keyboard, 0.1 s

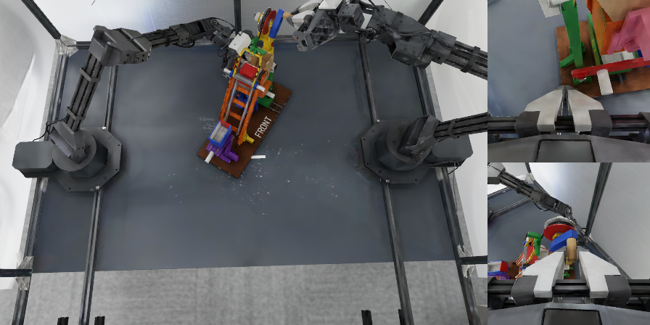R 108 627 547, -70 50 51, 58 -2 82, 13. L 21 947 616, 68 65 -35, -59 20 -78, 1. Camera 968, -1 95 30, 100 1 0

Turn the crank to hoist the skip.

R> a1 x13 L> x1
